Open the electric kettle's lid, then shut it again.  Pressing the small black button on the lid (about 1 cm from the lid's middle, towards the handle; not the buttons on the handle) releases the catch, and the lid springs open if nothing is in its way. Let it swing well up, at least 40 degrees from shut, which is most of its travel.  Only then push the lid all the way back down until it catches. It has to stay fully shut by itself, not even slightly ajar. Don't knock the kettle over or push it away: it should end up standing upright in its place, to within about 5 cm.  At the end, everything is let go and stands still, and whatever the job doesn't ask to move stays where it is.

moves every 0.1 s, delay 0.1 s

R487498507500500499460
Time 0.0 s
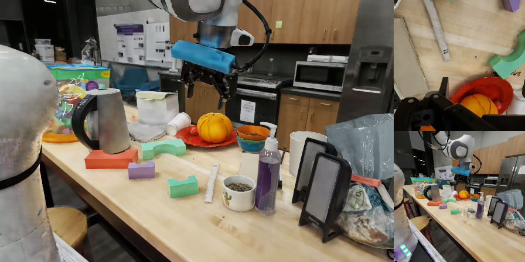C519 R506538425487595530413475542088e437429328

R475495515500501498460
R463493521500501497460
R467492518501501497460
R464491517501502496460
R464490516501502496460
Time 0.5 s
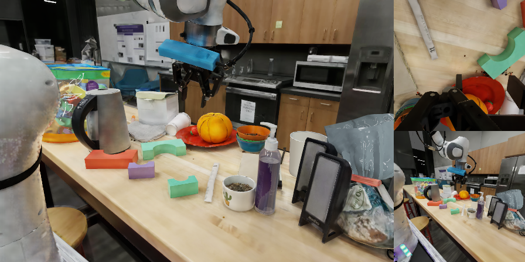C519 R498537431488595529412476541054e435429328

R460489517501503495460
R468490513501502496460
R467490513501502496468
R466490514502502496477
R462490517502503495486
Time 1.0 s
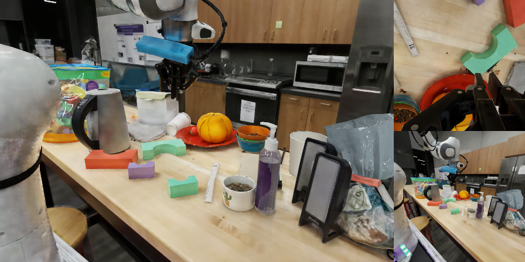C519 R486535437491595529411479541014e432429326

R458490519501503495495
R456490520501503495500
R458489519501502495500
R459489520502502495500
R460489520502503495500
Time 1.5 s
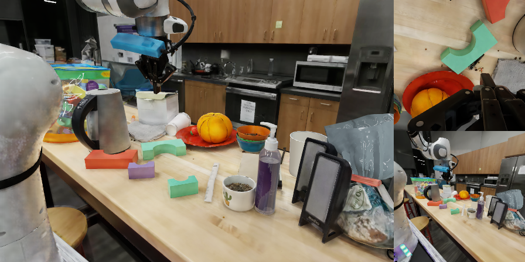C519 R470532447496595530411483543000e428429325

R463489520502503496500
R462489521501503496500
R462488523501502496500
R465487523501502496500
R463488525501502496500
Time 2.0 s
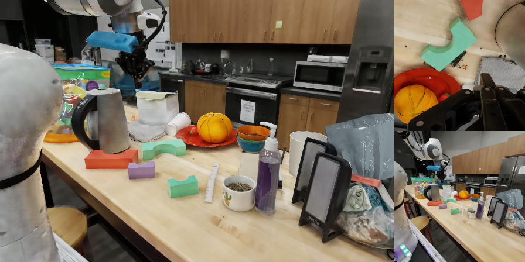C519 R456529453501595531411487544000e426429325

R463489526501503496500
R466492525501502496500
R465492526501502496500
R465492528501502496500
R470493525501503497500
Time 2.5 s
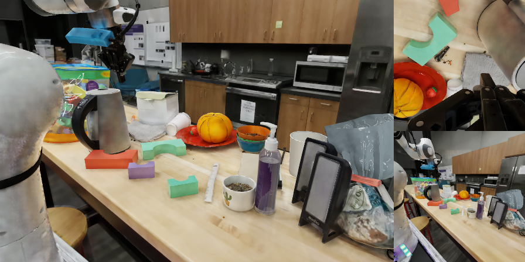C519 R441526461507595532411492544000e423429328

R469492526501503497500
R469492526500503496500
R476493523500503497500
R477494521499503497500
R481494519499503497500
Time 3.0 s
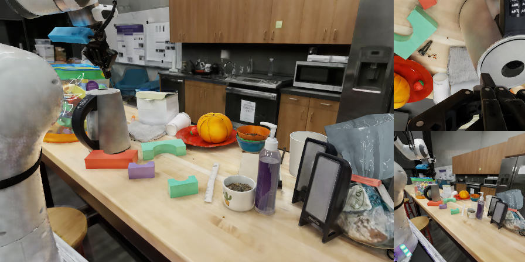C519 R428523468511593534411494545000e423429333

R483494517499503497500
R485495515499502497500
R488495513499502498500
R492496511498502498500
R494496510498503498500
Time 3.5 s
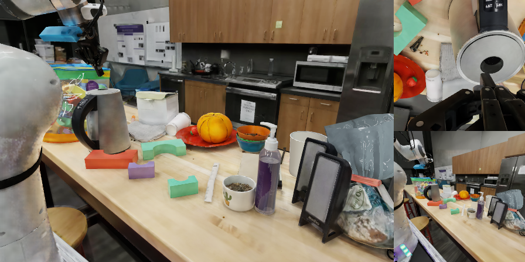C519 R420522473514593534411497546000e423429337

R495496509499503498500
R494496508499502498500
R494497508499502498500
R495497506499502498500
R498497505499502498500
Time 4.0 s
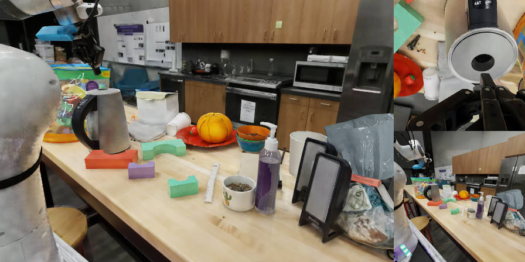C519 R417521475516593534411498546000e424430340

R500497504
R502497503
R503497503
R503498502
R503498502
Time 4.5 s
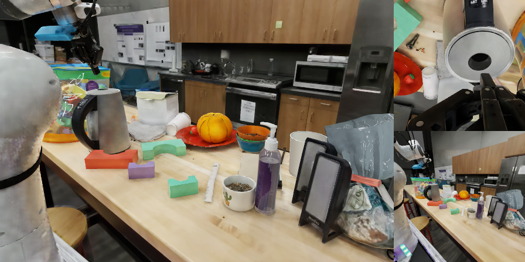C519 R416521476517593534411499546000e424430340

R501498502
R501499502
hold
hold
hold
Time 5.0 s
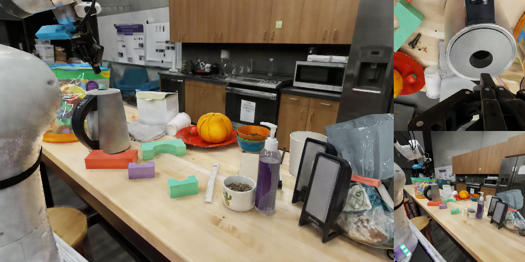C519 R417520476518593533412500548000e424430341

hold
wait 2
R501514503
R502528507
R503537510
R501538509
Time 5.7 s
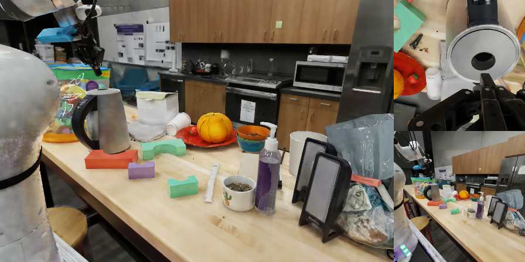C519 R418522477519593532412502548000e424430343

R500535506
R498526503
R497518501
R497512499
R497510497
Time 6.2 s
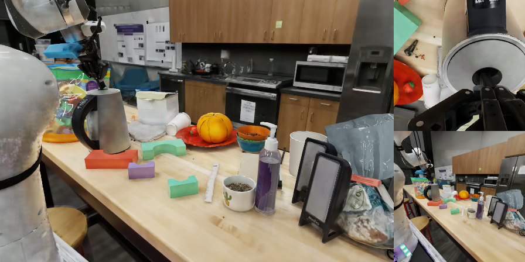C519 R418534479519593531413502548000e428431351

R497509495
R497512493
R497496490
R496479487
R495464484
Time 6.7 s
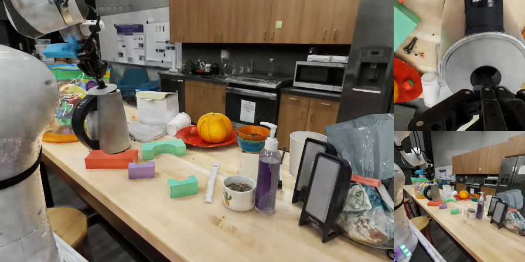C519 R418532480519593532413501549000e428431350

R495452481
R496459483
R496472486
R497487489
R498497492
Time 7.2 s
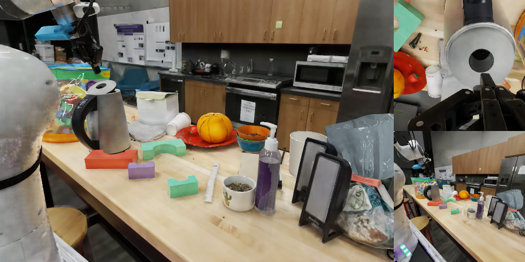C519 R417521477520592533413500550000e424430342

R500501494
R501502495
R501502496
R500500498
hold
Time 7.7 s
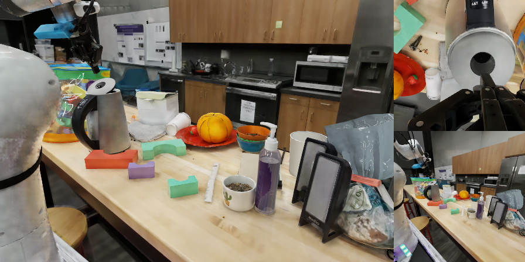C519 R417520475518593532412501548000e423430340

hold
hold
hold
hold
R500501502
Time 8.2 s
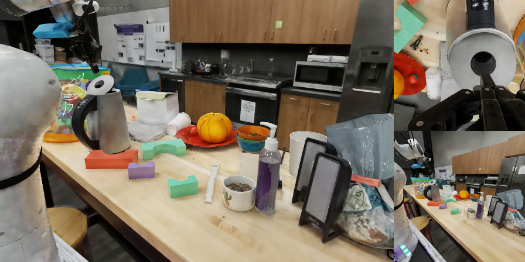C519 R416520475518593532412501548000e423430340

hold
hold
hold
hold
hold
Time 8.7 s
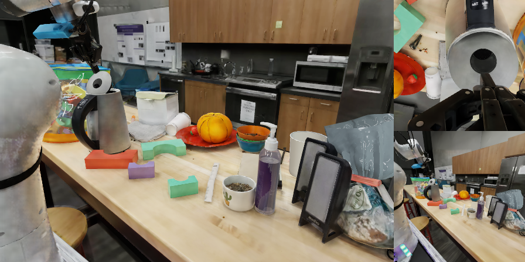C519 R416520475518593533412500548000e423430340

hold
hold
R504508513500501501500
R509516525
R510517526
R512524533
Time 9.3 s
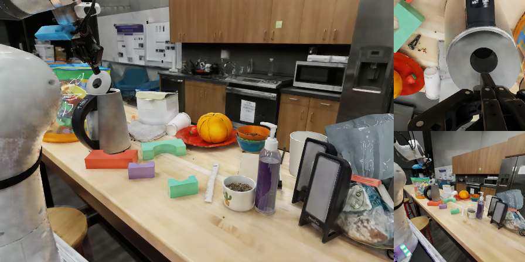C519 R417522476518593533412500547000e424430342

R511526535
R508522531
R505524526
R503524520
R502522516
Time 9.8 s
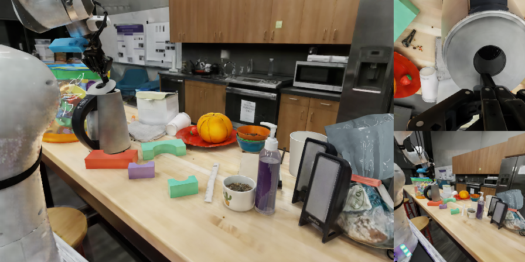C519 R421530484517593532412500547000e430432352

R501519512
R500520509
R500520507
R500522506
R499523504
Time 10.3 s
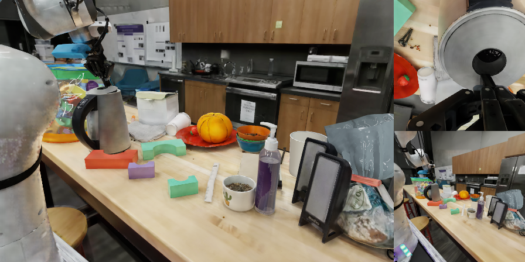C519 R421533486518593533412500547000e431432355

R499522503
R498521501
R498522499
R498522498
R498522498
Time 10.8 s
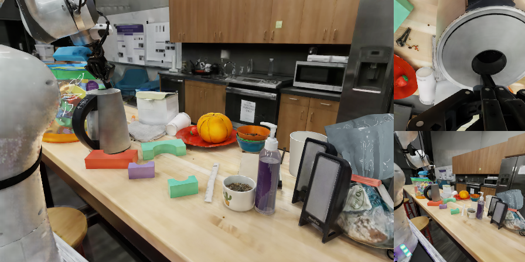C519 R421535487518592534412499547000e432433357

R498522498
R498522498
R498522498
R498522498
R498522498
R498522498
R498502498498502501540
R498482498498502501540
R495462489498502501540
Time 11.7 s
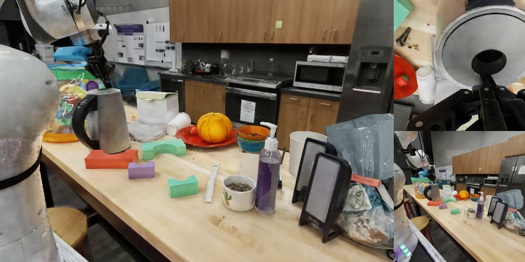C519 R421535487518592534412499548006e432433356

R492443481498501499540
R489437470498500498540
R485439461498500497540
R488458466498499497540
R494477475498499497540
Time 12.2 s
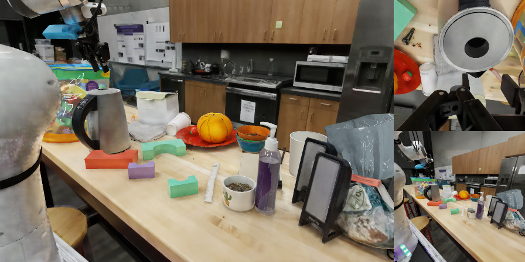C519 R417518481516593534413497549049e426430346

R501493484498500497535
R504502490497500498526
R503504493497500499518
R503502494498500499509
R502500496
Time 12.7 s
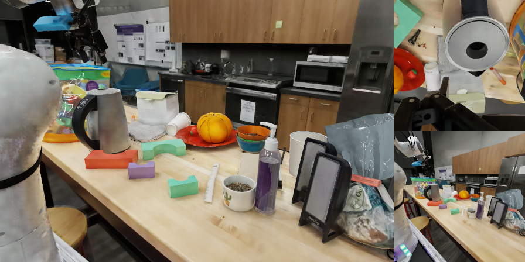C519 R416514477518592534413499549087e423430340

R501499497
R500498498
R499497499
R499497499
R499498500
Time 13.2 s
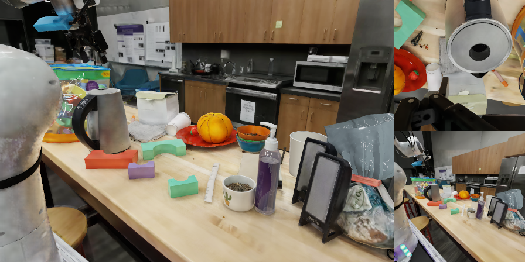C519 R417515476518593533413500549088e423430340

hold
hold
hold
hold
hold
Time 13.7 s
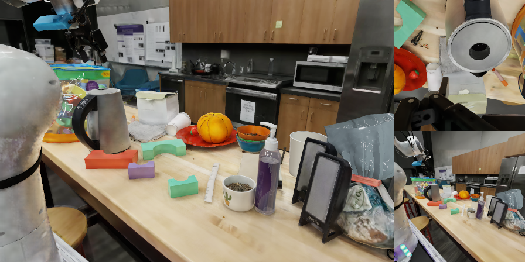C519 R417514476518593533413500549088e423430339

hold
hold
hold
hold
hold
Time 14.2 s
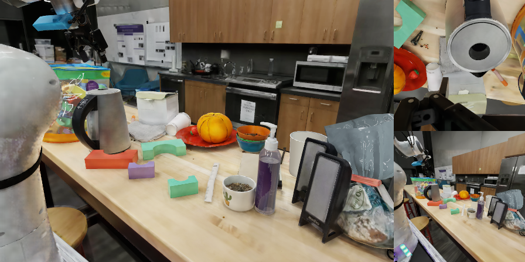C519 R417514476518593533413500549088e423430339

hold
hold
hold
hold
hold
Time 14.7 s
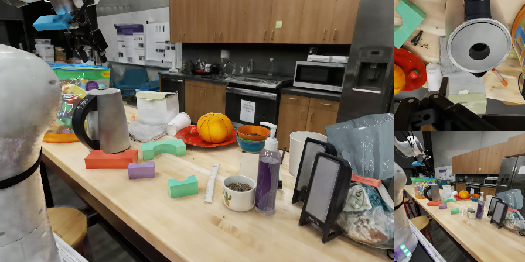C519 R417514476518593533413500549088e423430339

done
